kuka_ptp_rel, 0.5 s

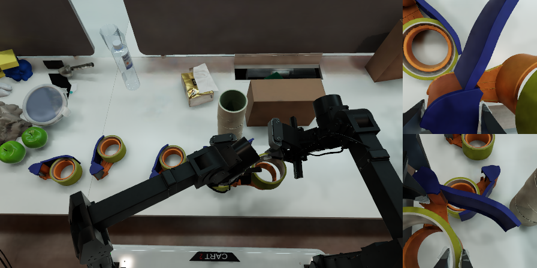R joints 5 89 83 -75 -42 -75, 289 -160 209, 5 69 -72, 100 -9 -2, 10. L joints -60 106 99 -61 -11 -60, 246 -58 159, 30 -23 -93, 1 -97 24, 41. Camera -2 5 852, 48 3 -88, 2 -100 -3

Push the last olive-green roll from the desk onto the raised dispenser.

R: PTP_REL {A1 0.09, A2 -0.10, A3 -0.37, A4 0.54, A5 0.06, A6 0.20}
R: GRIP(0.0)
L: GRIP(0.0)
